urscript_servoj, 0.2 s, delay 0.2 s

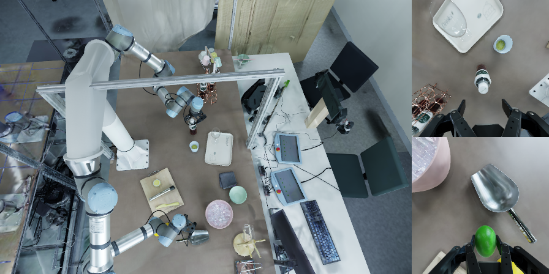R joints 53 -102 99 -57 123 76, 390 -616 53, 0 0 -100, -49 -87 0, 53. L joints -47 -146 -91 -49 -119 11, 520 171 254, -16 25 -95, -82 -57 -1, 88. Camera 528 -792 1770, 5 45 -89, 99 -10 0
servoj([0.9175, -1.7787, 1.7352, -0.9911, 2.1522, 1.3338]) # right
rq_move(102) # right
servoj([-0.8203, -2.5449, -1.5886, -0.8562, -2.0751, 0.1993]) # left
rq_move(0) # left

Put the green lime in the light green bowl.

servoj([0.9552, -1.7978, 1.7987, -1.0569, 2.1716, 1.2961]) # right
rq_move(151) # right
